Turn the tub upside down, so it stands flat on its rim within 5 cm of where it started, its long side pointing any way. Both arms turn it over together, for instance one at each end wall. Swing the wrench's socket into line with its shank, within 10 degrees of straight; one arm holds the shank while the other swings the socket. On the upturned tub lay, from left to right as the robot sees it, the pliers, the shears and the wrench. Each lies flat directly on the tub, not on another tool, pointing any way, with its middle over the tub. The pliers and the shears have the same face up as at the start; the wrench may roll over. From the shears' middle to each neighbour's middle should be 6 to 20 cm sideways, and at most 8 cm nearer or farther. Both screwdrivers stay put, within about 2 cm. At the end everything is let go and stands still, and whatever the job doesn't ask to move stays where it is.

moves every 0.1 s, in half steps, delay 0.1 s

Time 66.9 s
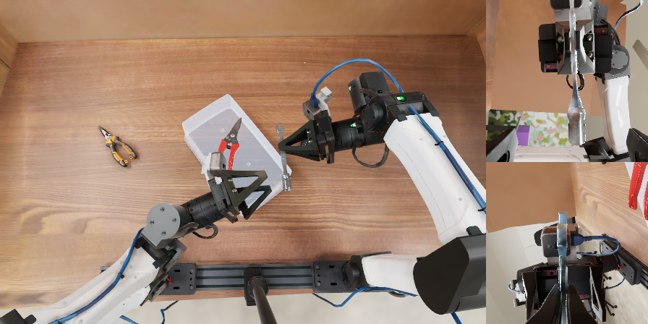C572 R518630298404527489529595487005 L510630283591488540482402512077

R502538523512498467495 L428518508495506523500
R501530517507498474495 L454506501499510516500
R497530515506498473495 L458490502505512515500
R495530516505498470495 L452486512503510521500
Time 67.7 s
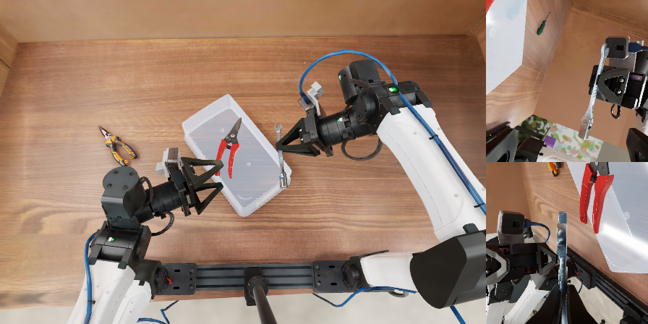C572 R518638301417555490556583495005 L487642290588522543507406534077

R496538521505502458495 L450484525517510525500
R495538518504502457495 L447486530518508528500
R497536519505502458495 L437490538517508532500
R498536518504502460495 L430494545517506537500
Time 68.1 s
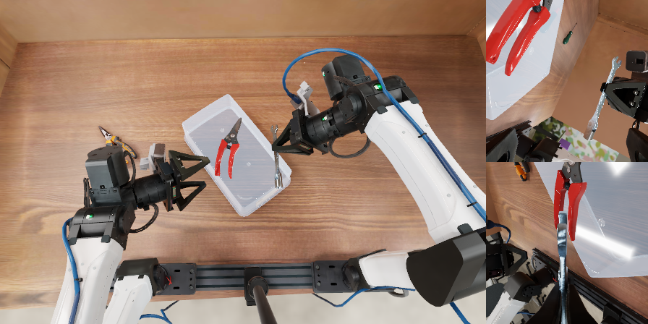C572 R517643303430571491571570498005 L479645292584537539519412543077

R502528516503502469495 L445490541524506530500
R502526516502502471495 L441498543520504535500
R500526514502502468495 L431508544509502537500
R499524513502502471495 L436508544504500534500
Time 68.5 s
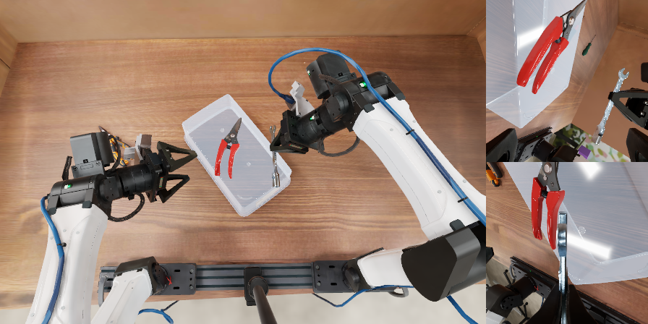C572 R517646304441581492581559499005 L470647296579550537533416543077

R499526513503502469495 L429512544504498538500
R500526514505502467495 L422514543500496540500
R501524513504500472495 L429514540499496535500
R503526514504502472495 L426518540495496537500
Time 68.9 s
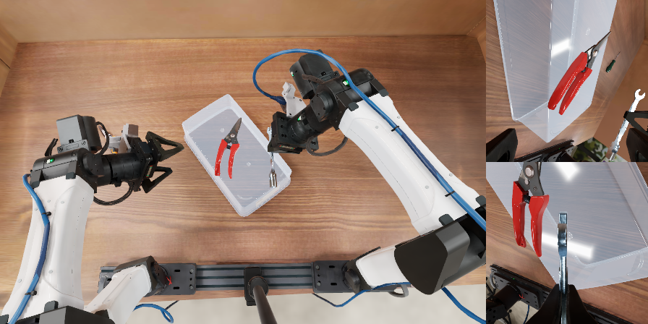C572 R516649305453588493588547500005 L460651302568564535547425545077

R502528516505502467495 L419520541491494540500
R500524512504500472495 L427516539494494534500
R500526514505500470495 L421520537493494536500
R503526514506502468495 L416522538489492538500
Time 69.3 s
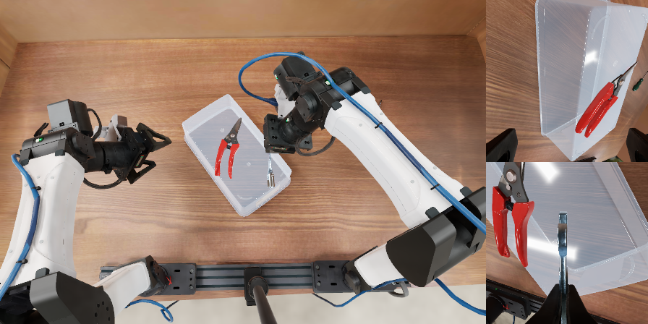C572 R515652305463593494593537501005 L452654306557575532558435549077

R502524516505502470495 L422518536490492534500
R503526514505502470495 L420520536489492536500
R504528517506502468495 L411520538488492537500
R503526514505500470495 L417518537489492536500
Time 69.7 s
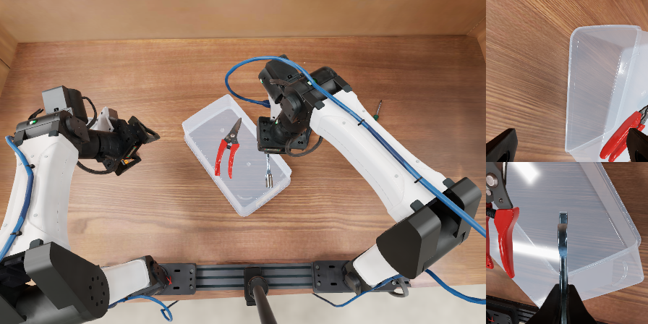C572 R515656306476597495597524501005 L441659312541587528568451554077

R503526514506500468495 L413522535489490536500
R505528515508502469495 L409522534488490537500
R503528514508502469495 L411522535489490536500
R505534515506502475495 L407522537489490536500
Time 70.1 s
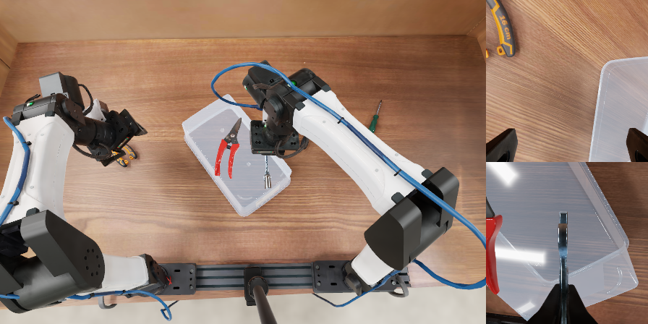C572 R514659306489599496599511502005 L430663317525594522574467558077

R505540515506500480495 L403522540489492536500
R504544512504500483495 L403522540489492536500
R505538508504500486495 L423514527492492528500
R507540500499500487495 L430512524494492525500
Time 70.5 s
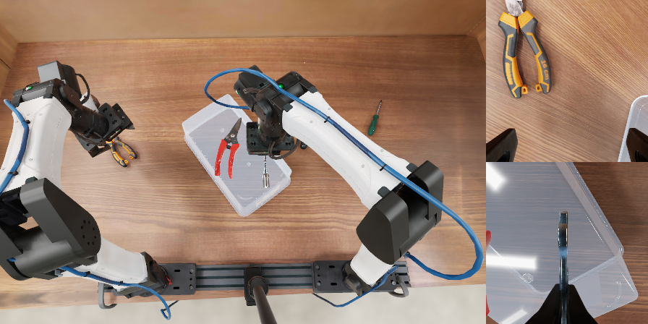C572 R514663308495600498600505502005 L419668322510598516577482561077

R509538497499500487495 L433506526498492522500
R508538498499500490495 L436508525497494519500
R509536497498498489495 L442508524498494518500
R509532497498498489495 L448506521499494516500
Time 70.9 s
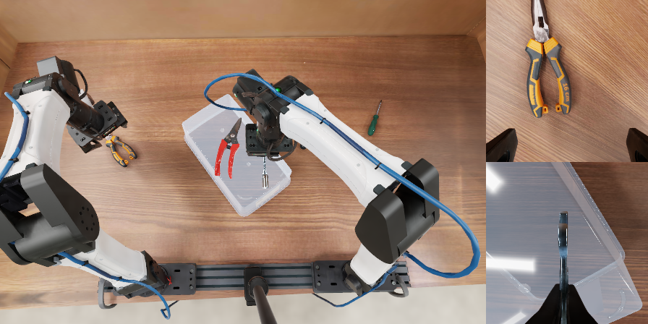C572 R514665308496600499600504501005 L413670324502599513577491563077

R508530498499498490495 L454504520499494513500
R508532498499498490495 L456502520500494512500
R508530495498498489495 L458502518501494510500
R508528495498498489495 L460502514501494510500
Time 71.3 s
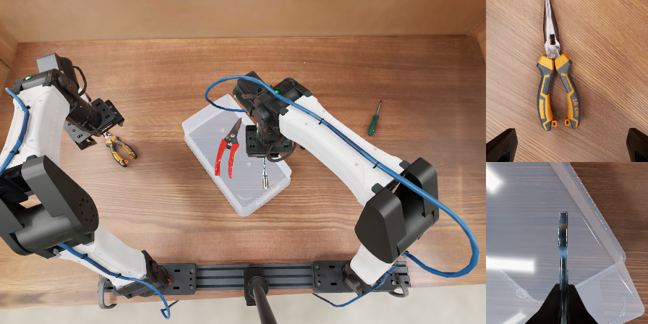C572 R514667308496600499600504501005 L409671326496599511578496563077

R507530497498498492495 L460502517501494510500
R507528497498498492495 L465502518502494508500
R508526495497498491495 L470500514502494508500
R508522495497498491495 L472498510501494506500
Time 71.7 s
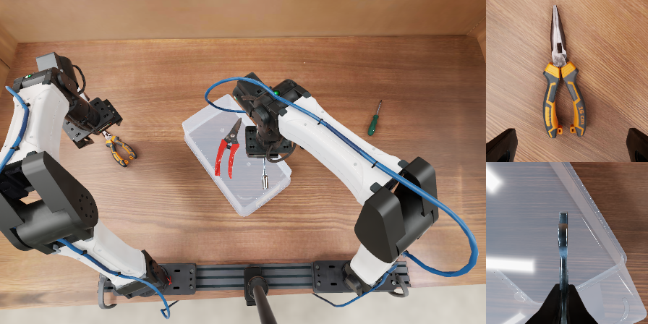C572 R514668308496600499600504501005 L407672327493599510577499563077

R508522495498498492495 L474496511502496504500
R508522495498498492495 L475498513502496504500
R507520497498498492495 L477498509502496504500
R504512500500500493495 L482500505
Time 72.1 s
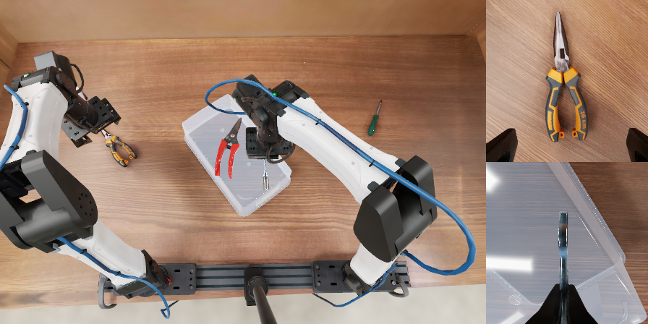C572 R514669308498600498600502502005 L405672328492599510577500564077

R502506501 L490498505
L494498506
hold
hold
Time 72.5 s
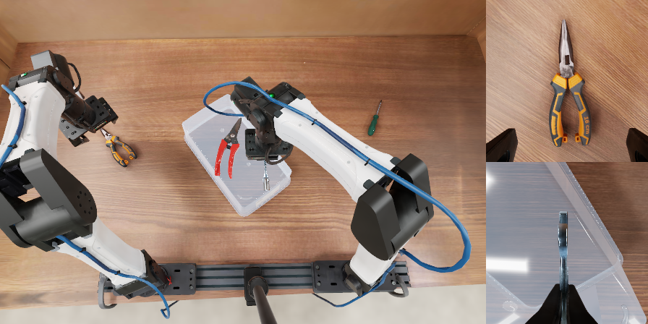C572 R515670308501600498600499502005 L404672328491599510577500564077

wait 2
R500502500500500500529 L502516494500498500500
R502502501500500500529 L505532489500496500500
R500500500500500500518 L510550478497494498500
L516562465491494496500
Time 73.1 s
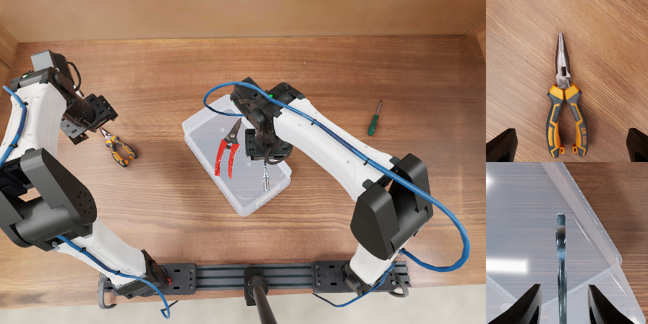C572 R515670308501600498600499502033 L403673330489598514576499565077

R501470498 L513556468493494496500
R503440495 L512552470493494496500
R500424500 L511546472493494496500
R504412500507500507500 L509546475493494496500
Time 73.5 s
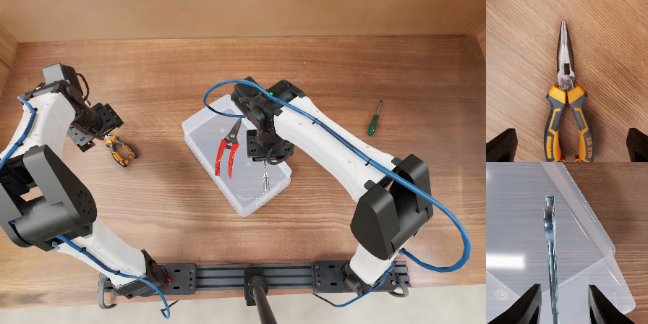C572 R516667306504600495600496502033 L403680329489599513575499566077

R518408488507500507500 L510550478492494497500
R523410484509500508500 L511552476491494496500
R527404480513498513500 L509554475491496496500
R536410473513498513500 L508552477493496496500
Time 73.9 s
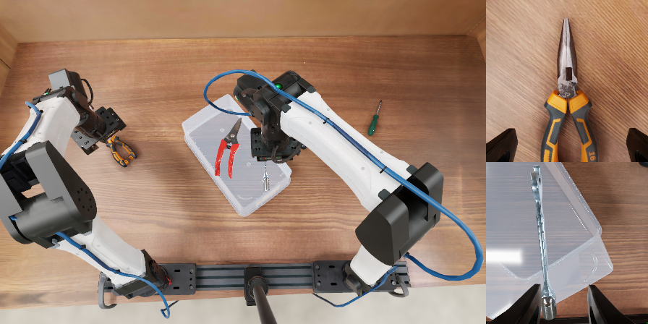C572 R519659302505600493600495502033 L403685329489598514574499567077

R543422471511500509500 L508548477493496496500
R532446476507498507500 L509538475491498496500
R531462475 L511536476491498496500
R532470476 L509534479493498496500
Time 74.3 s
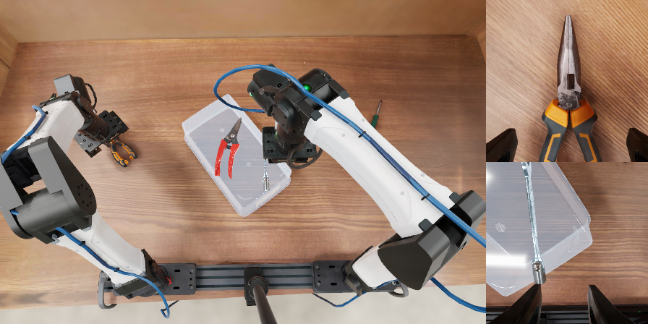C572 R523650299502600498600498501033 L403690329489598513574499568077

R533466474 L510534478493498496500
R531464477504498505500 L511532476492498495500
R526468479504498505500 L511530476492498495500
R524472482 L510528478493498496500
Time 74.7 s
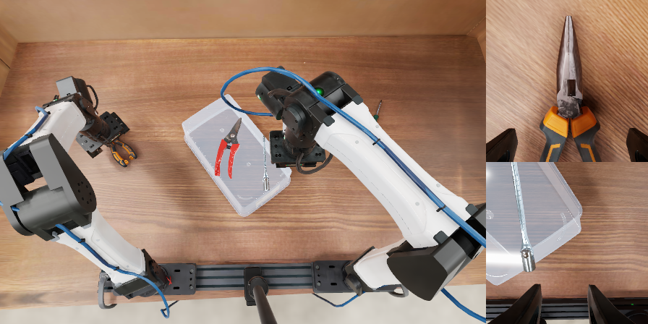C572 R527647296502600497600498502033 L402692329489598513573499568077

R523474484 L511526479493498496500
R523474484 L512526477493498496500
R524474482 L512528477493498496500
R520476484 L511526476493498496500
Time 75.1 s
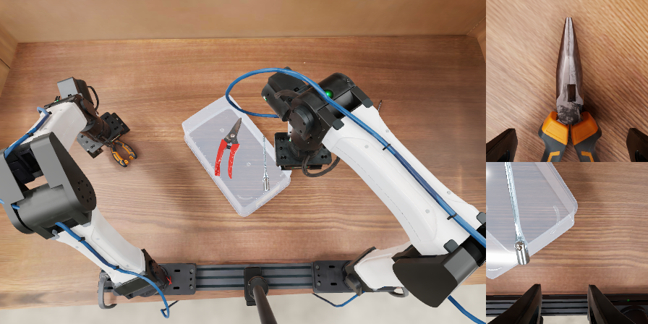C572 R529646294502600497600498502033 L402694329488598514573499568077

R516478486 L512524474492498495500
R514482490 L512520474492498495500
R513484491 L512520477492498495500
R513484491 L512518477493498496500
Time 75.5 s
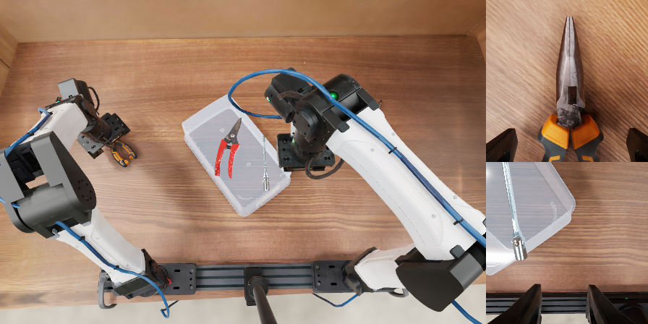C572 R530645293502600498600498502033 L402694329489598513573499568077

R511482490 L512518477493498496500
R507484493 L511514479493500496500
R502492497 L507506490
L505504492
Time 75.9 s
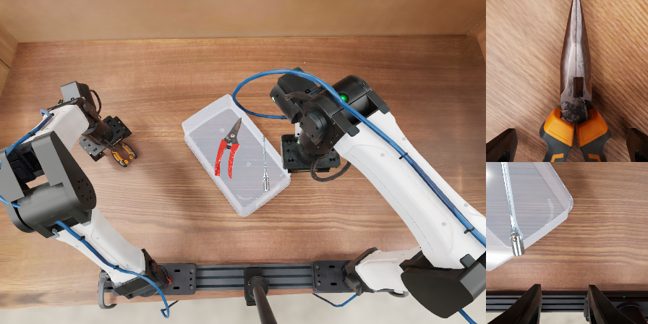C572 R531643293501600499600499502033 L403696327489599511573500568077

L505504492
L505504492
L504504493
L503504495
L503504495
L503504495
L503504495
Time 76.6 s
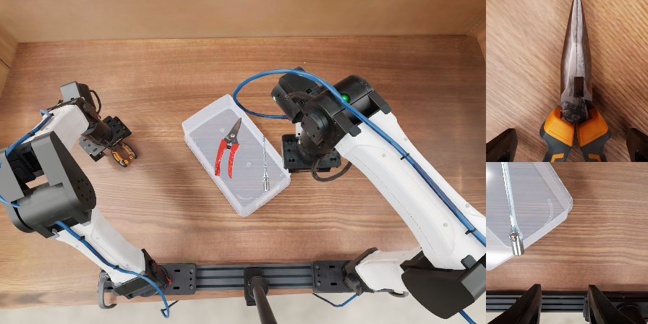C572 R531643293501600499600499503033 L403696327490599511573500569077

L503504495
L502504497
L502504497
L502504497
L502504497
L502504497
L502502497
L502504497497500501460
L502502497499500502460
L498502496498500503460
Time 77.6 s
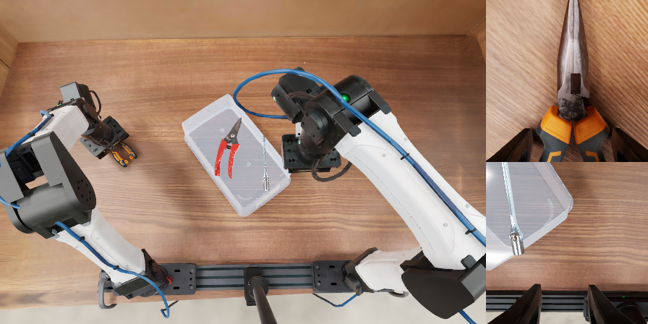C572 R531643293501600499600499503033 L404696327491599512573498569050

L497502498498500503460
L497502498498500503460
L497502498498500503460
L512460493498506503490
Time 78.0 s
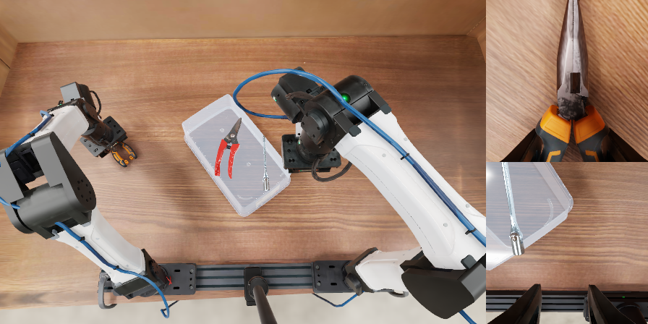C572 R531643293501600499600499503033 L404696327491599512573498569043

L528418490498512503490
L554394494501526503490
L570374528517540504490
L576378549526546505490
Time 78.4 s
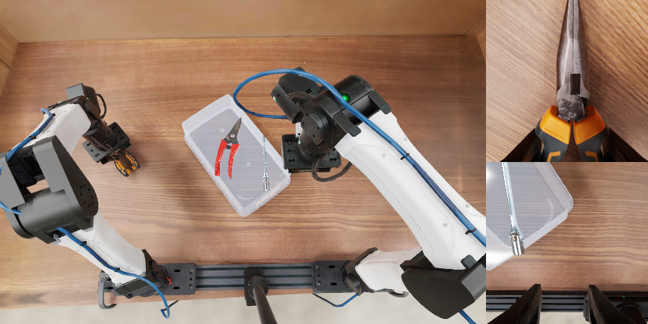C572 R531643293501600499600499503033 L409693319494600499576505565043

L576390549525548502490
L556412546523536501490
L558416547524538499490
L567410548525542497490
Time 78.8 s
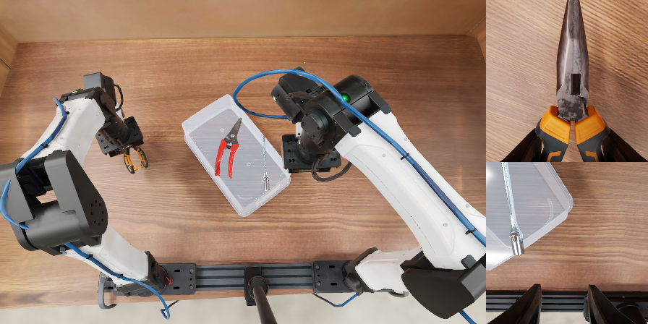C572 R531643293501600499600499503033 L422683320493600502590505544043

L558412550527534496490
L563408553529536495490
L570404554528540494490
L560408555528534494490
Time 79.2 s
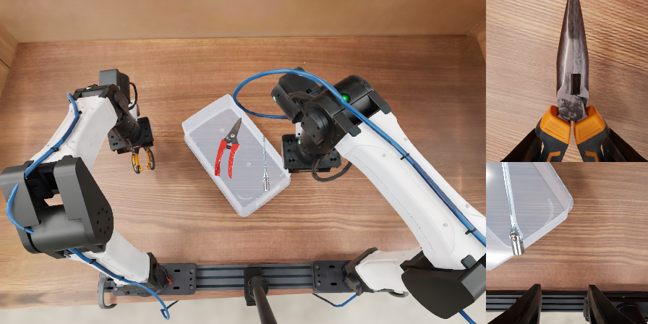C572 R531643293501600499600499503033 L430680320494600501597505526043

L568404561532536492490
L576404556530540491490
L566410552530534491490
L575406553531536489490
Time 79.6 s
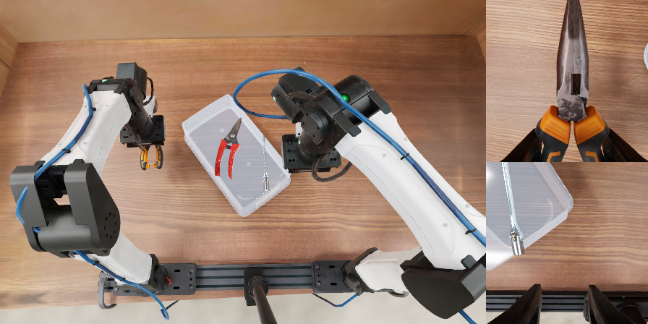C572 R531643293501600499600499503033 L440676321495600502600505506043

L582404550528538490490
L575408550528534490490
L582410550528534487490
L587414546526536486490
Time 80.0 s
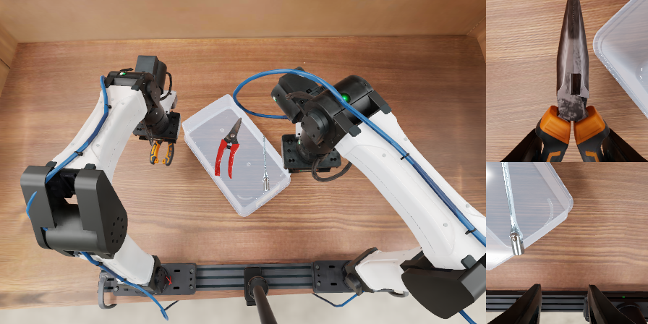C572 R531643293501600499600499503033 L450672323497600503599504488043

L585420545524534485490
L588442545521532485490
L581460540519526486490
L579474537516524486490
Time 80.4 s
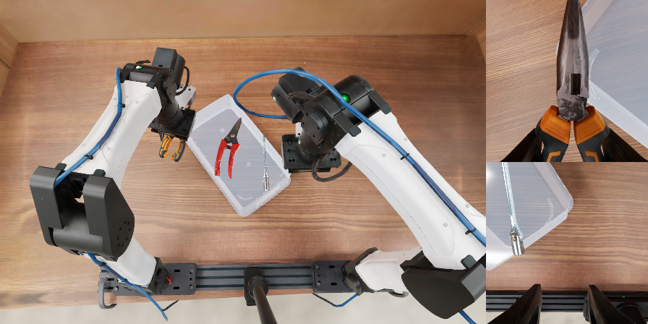C572 R531643293501600499600499503033 L459667324499600506596503473043

L572474537516520486490
L556466539520514484490
L546470539520508484490
L538478537517506485490
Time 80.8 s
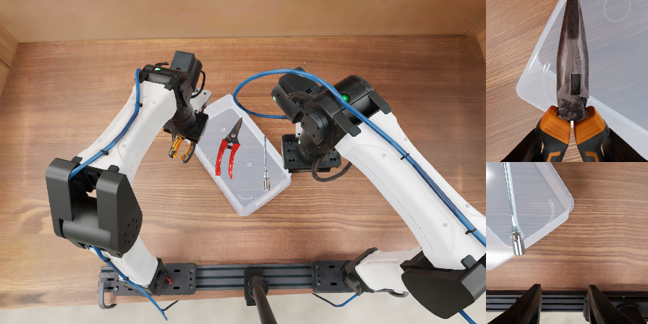C572 R531643293501600499600499503033 L466670324499600506593503463043

L531484530514504485490
L529488526513504487490
L528492523511504486490
L529498521511502486490
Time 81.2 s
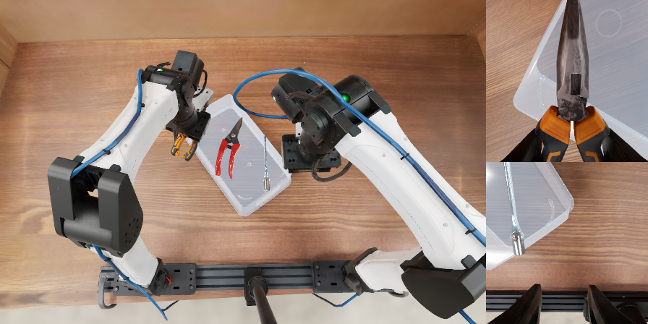C572 R531643293501600499600499503033 L467670326500600508592503462043

L529502518510502488490
L527504517508502488490
L527504517505502489490
L527504517505502489490
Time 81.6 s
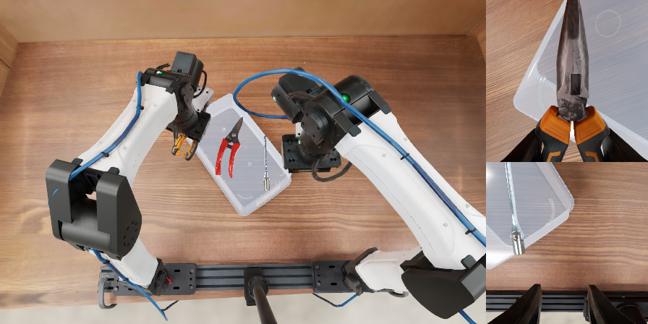C572 R531643293501600499600499503033 L467670326501599510592503462043

L527504517505502489490
L527504517505502489490
L527504517505502489490
L527504517505502489490
L527504517505502489490
L527504517505502489490
L527504517505502489490
L527504517505502489490
L527504517505502489490
L527504517505502489490
L527504517505502489490
L525486516505502489490
L524470515505502489490
L524470518505502489490
L525470521508502488490
L525470523510502488490
L526470522510502488490
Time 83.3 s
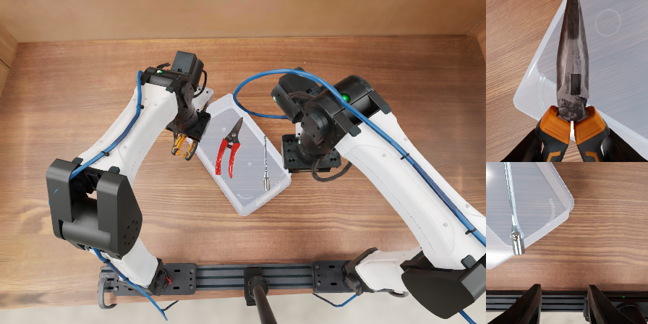C572 R531643292501600499600499503033 L467670326501600510592503461043

L526470522510502488490
L525470521508502488490
L525472521508502488490
L520474520509500489490
L510480514509500494490
L505486510507500497490
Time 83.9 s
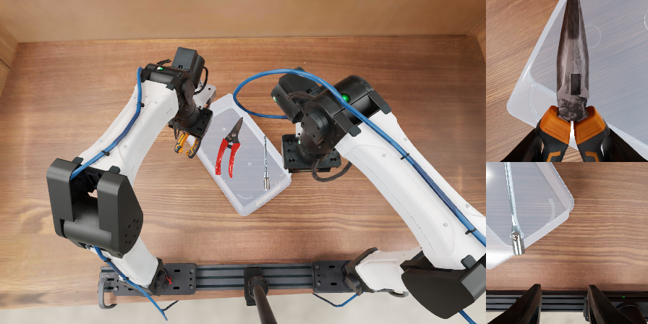C572 R531643292501600499600499503033 L470669327505599510592499461043

L502486508506500499490
L502488508
L500492504
L499494502
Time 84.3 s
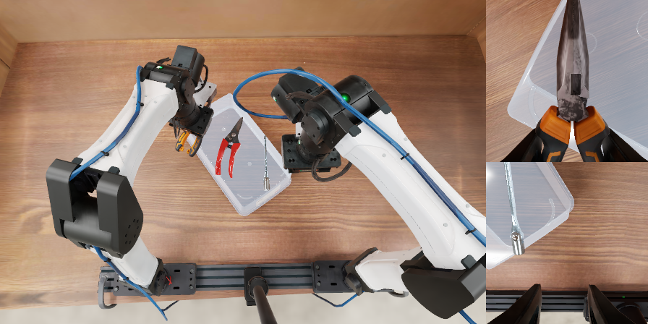C572 R531643292501600499600499503033 L470668328506599511592499461043

L499494502
L497494501
L497494501
L498494499
L498496499
L498496499
L498496499
hold
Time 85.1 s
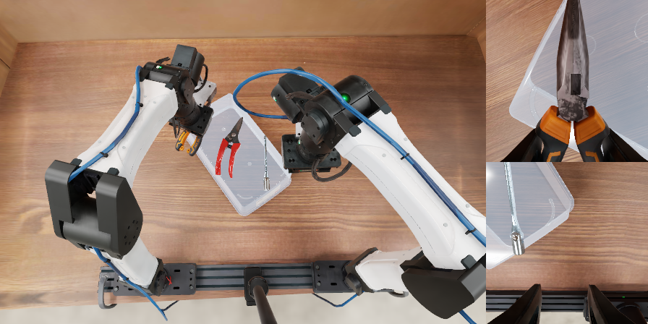C572 R531643292501600499600499503033 L470667328506599512592499461043

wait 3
L502504508
L505508515
L506508516
L504518512
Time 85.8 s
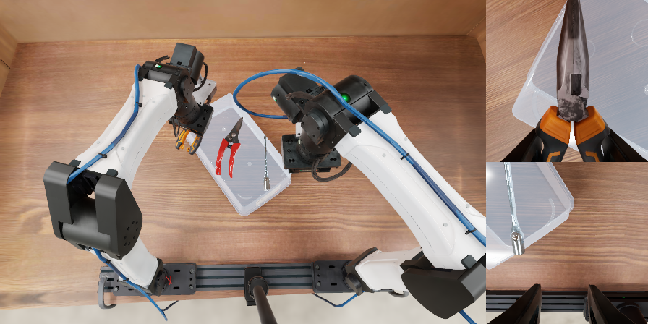C572 R531643292501600499600499503033 L470666329507599514592499461043

L503530507
L502532504
L500538500493500503490
L499542497491500503490
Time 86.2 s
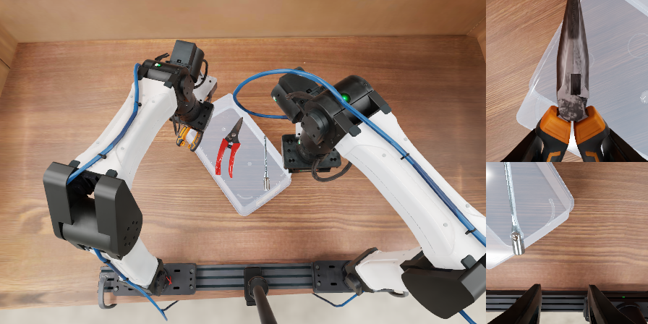C572 R531643292501600499600499503033 L471665331507598517592500460043

L500546493491500503490
L498550489488500504490
L497550486486500503490
L496548483485500505490
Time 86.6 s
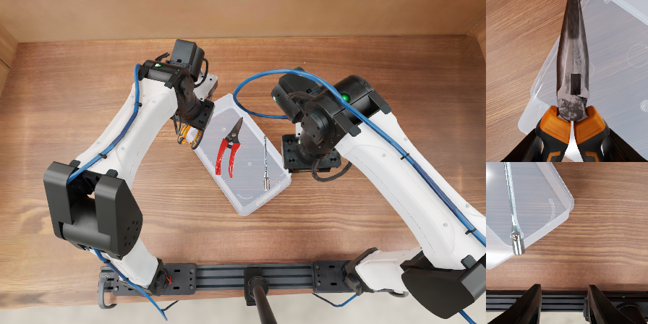C572 R531643292501600499600499503033 L472665333508598519592500460043

L495548485485500505490
L495548485485500505490
L495548485485500505490
L497538486488500504490
L498520492493500503490
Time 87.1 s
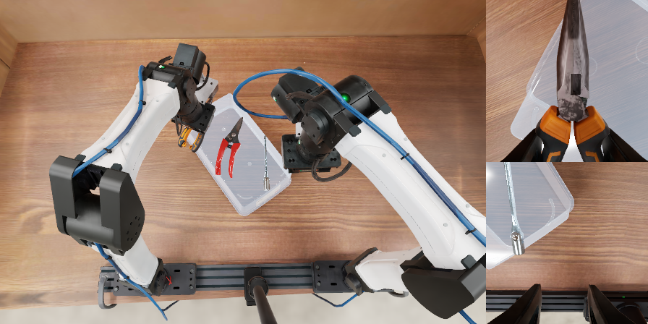C572 R531643292501600499600499503033 L471669331507599514592500460043

L499506497
L499506497
L499506497
L499506497
L499504497
L499504497
L499504497
L499504497
L499504497
L499504497
L499504497498500499527
L499504497498500499527
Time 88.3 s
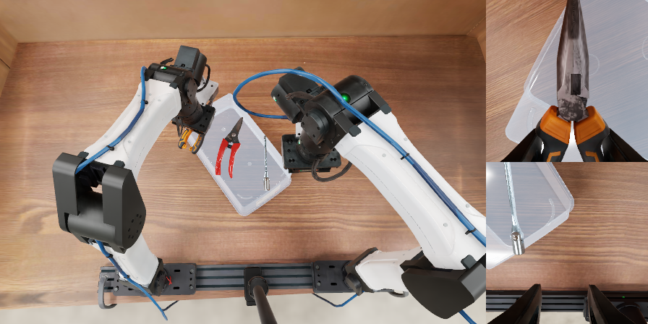C572 R531643292501600499600499503033 L471670331506599513592499460045

L501504498500500500522
L504502498
L504504498
L504504498
L501466491
L497430486
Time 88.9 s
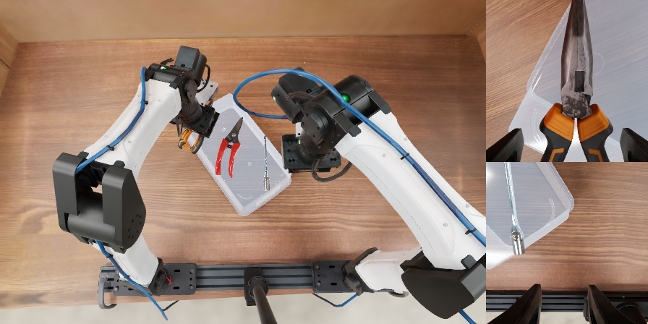C572 R531643292501600499600499503033 L470670331505599513592501461068

L491394487
L488360511513498494500
L479344522520498491500
L471344519522500492500
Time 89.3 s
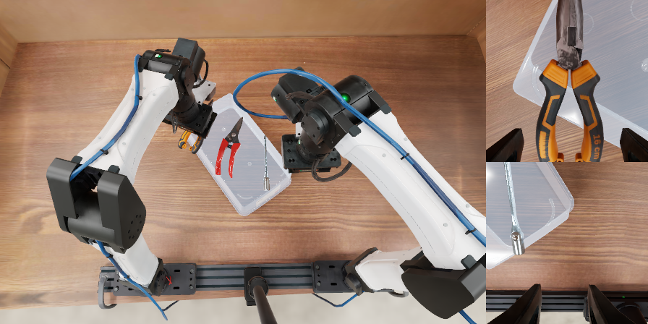C572 R531643292501600499600499503033 L469663326503600504592499460068

L473382520522500492500
L484422518520500491500
L492450509514500493500
L493454507513500494500
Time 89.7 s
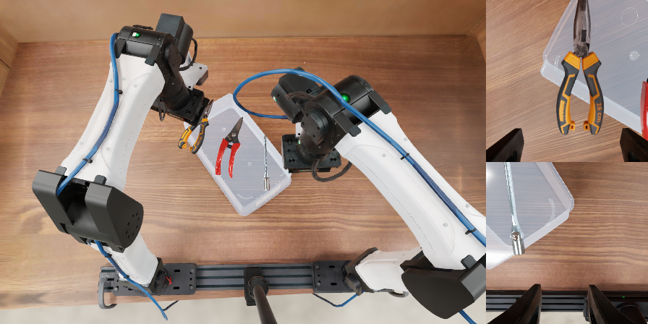C572 R531643292501600499600499503033 L466650327503600508592500460068

L493454507513500494500
L493454507514500493500
L496458507513500494500
L498466503510500495500
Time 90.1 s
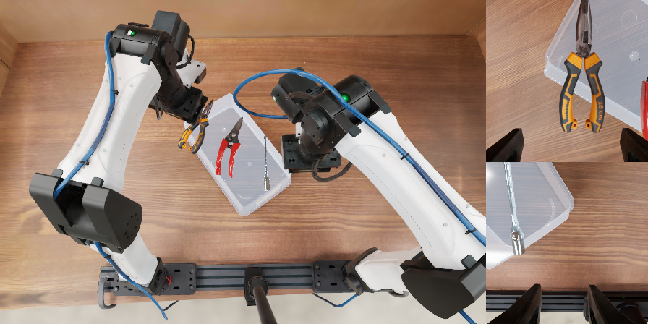C572 R531643292501600499600499503033 L466647328504599510592500460068

L502482501
hold
hold
L498504499
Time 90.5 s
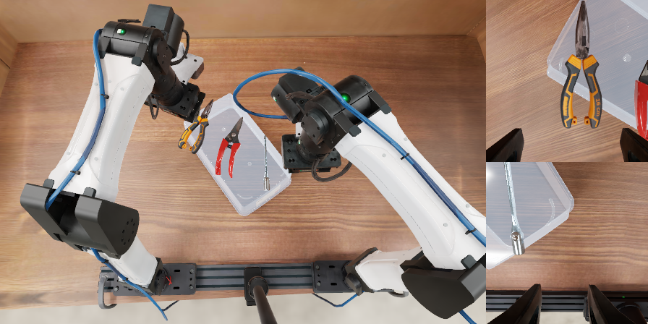C572 R531643292501600499600499503033 L466643328506599514592500460068

L498504499
hold
hold
hold
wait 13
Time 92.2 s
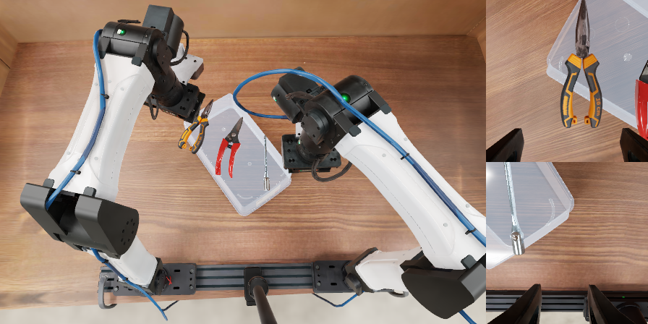C572 R531643292501600499600499503033 L465644328506599513592500460069

done
